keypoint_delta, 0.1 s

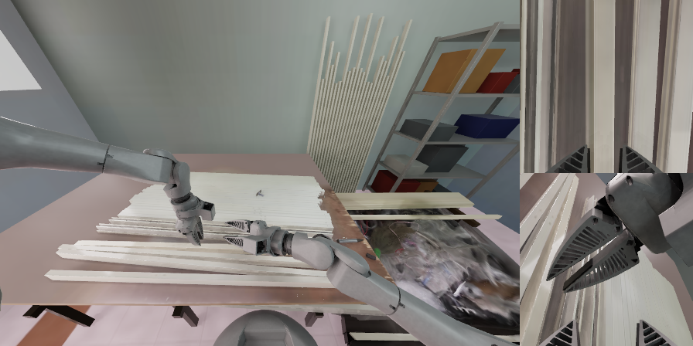R -123 490 356, -84 33 43, 4 -75 66, 43. L -256 567 362, 0 100 0, -2 0 -100, 22. Base. Camera 652, 0 54 84, 100 0 0

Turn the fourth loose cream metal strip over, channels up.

R503499501500502503501492505 L500502501500499497500499506 B500500500
